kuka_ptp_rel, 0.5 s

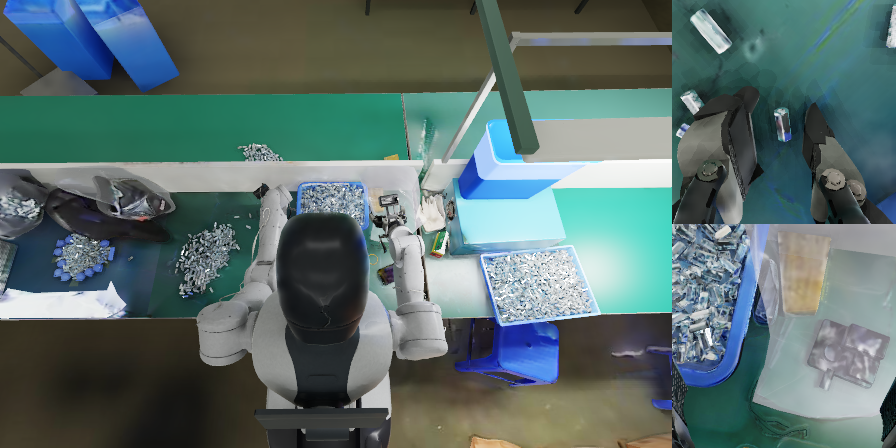R joints -89 -80 92 -125 -76 -3 63, 457 -230 189, 80 15 -59, 17 -99 -2, 121. L joints 47 -100 -94 -54 91 41 -68, 546 213 13, 24 12 -96, 65 -76 7, 24. Camera -45 -31 1319, 37 0 -93, -1 -100 0

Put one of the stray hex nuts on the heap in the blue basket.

L: PTP_REL {A1 0.25, A2 -0.12, A3 -0.06, A4 -0.20, A5 -0.01, A6 0.10, A7 0.43}
L: GRIP(0.0)
